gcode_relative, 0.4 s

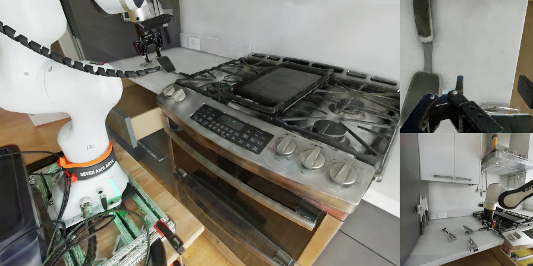R 451 360 114, 19 1 -98, -98 -3 -19, 68. Camera -56 -513 371, 55 60 -59, 73 -69 -2

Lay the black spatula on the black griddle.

G91 G1 X75.5 Y-45.8 Z-16.8 A-0.3 B6.9 C0.2 S68.6
